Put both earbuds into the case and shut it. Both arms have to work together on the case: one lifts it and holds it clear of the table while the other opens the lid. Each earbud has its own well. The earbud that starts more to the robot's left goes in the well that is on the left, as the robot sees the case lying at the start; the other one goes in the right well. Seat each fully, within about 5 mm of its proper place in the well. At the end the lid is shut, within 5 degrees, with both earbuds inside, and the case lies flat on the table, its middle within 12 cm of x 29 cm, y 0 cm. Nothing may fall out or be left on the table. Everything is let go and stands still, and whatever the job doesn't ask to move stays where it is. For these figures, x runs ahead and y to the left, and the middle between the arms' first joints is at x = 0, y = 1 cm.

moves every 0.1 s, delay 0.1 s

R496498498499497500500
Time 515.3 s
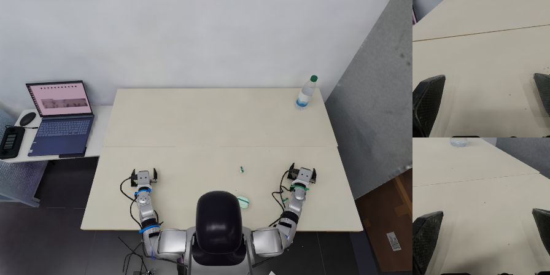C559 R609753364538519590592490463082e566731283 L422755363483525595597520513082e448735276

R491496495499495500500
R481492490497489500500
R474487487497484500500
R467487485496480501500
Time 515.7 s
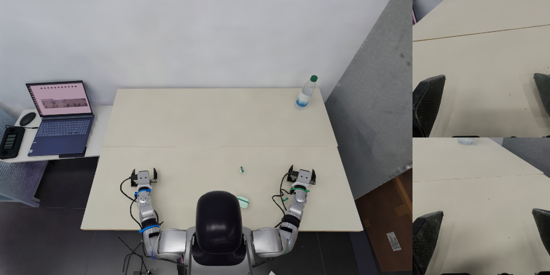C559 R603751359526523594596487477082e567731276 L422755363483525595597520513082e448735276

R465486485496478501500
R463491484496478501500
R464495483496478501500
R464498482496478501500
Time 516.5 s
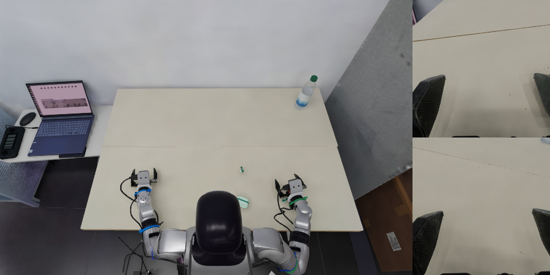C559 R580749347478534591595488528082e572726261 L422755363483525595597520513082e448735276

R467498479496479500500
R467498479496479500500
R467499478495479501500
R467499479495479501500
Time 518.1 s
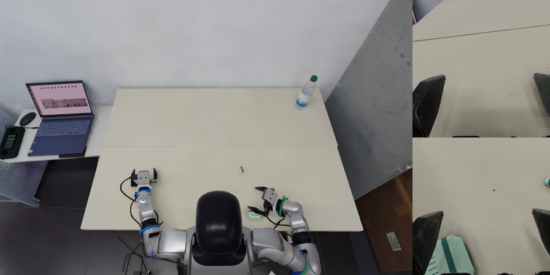C559 R542748324420547538543499590082e579718260 L422755363483525595597520513082e448735276

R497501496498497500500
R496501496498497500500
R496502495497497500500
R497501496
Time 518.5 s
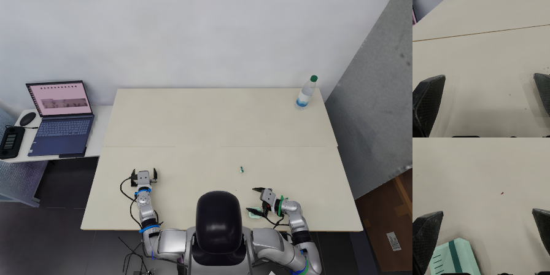C559 R540748323418547533538500593082e579718260 L422755363483525595597520513082e448735276

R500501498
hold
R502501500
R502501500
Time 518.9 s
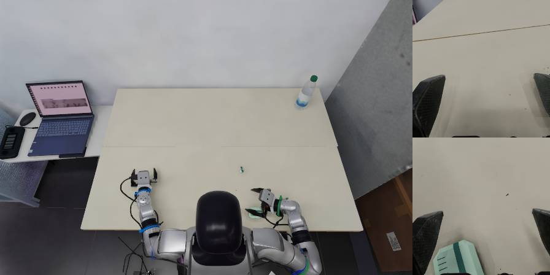C559 R539748323418547532537501593082e579718261 L422755363483525595597520513082e448735276

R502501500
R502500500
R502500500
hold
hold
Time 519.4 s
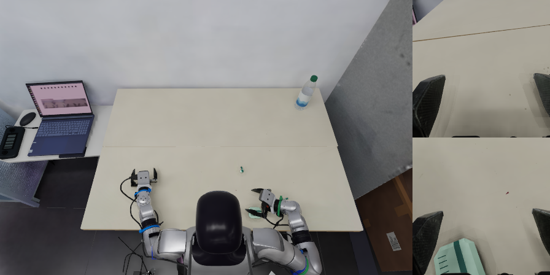C559 R540748322418548533538501593082e579717261 L422755363483525595597520513082e448735276

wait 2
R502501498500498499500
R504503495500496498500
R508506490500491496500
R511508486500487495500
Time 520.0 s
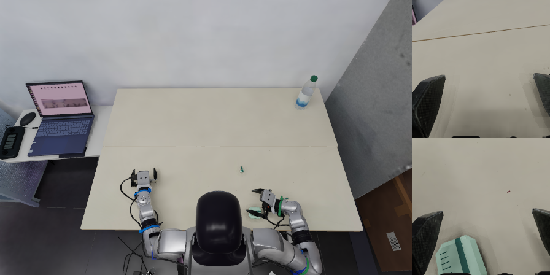C559 R541749321418549529534501594082e580717261 L422755363483525595597520513082e448735276

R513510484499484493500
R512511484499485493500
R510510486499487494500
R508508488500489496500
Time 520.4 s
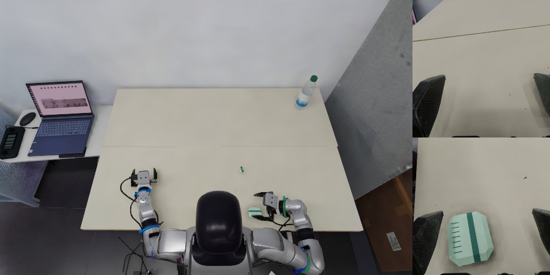C559 R545752315418555513516501599082e581715263 L422755363483525595597520513082e448735276

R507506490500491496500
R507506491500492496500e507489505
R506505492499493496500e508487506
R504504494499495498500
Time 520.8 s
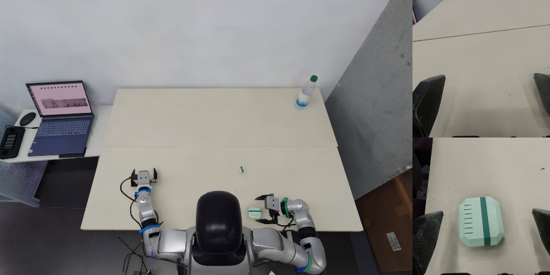C559 R548754312420559505507501600082e582714264 L422755363483525595597520513082e448735276

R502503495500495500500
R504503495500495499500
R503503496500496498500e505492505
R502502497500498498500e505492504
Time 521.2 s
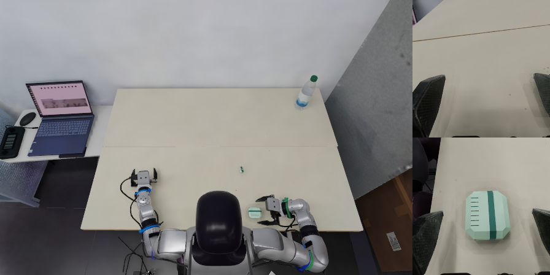C559 R549755310420560500502501600082e584712265 L422755363483525595597520513082e448735276

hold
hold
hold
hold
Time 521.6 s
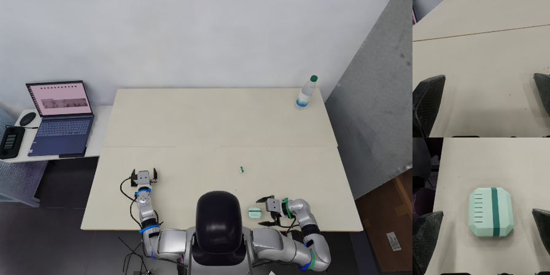C559 R548755310420560501502501600082e585710266 L422755363483525595597520513082e448735276

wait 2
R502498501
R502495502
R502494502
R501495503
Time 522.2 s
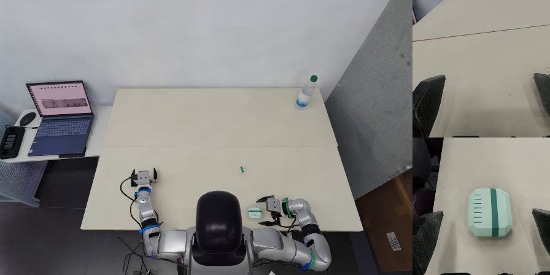C559 R549754311420560501502501600082e585710266 L422755363483525595597520513082e448735276

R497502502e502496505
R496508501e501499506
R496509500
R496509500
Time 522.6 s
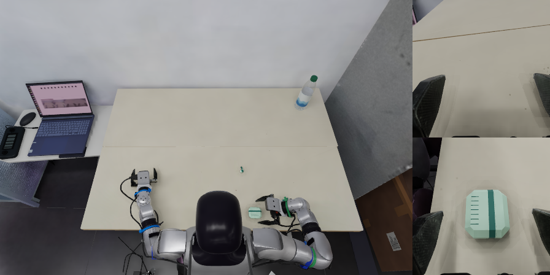C559 R548755311420560501502501600082e585709267 L422755363483525595597520513082e448735276

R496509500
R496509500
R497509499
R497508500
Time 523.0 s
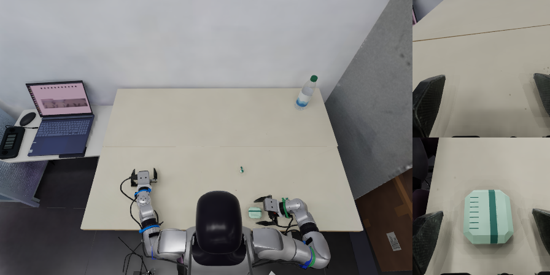C559 R546758311420560501502501600082e584711268 L422755363483525595597520513082e448735276

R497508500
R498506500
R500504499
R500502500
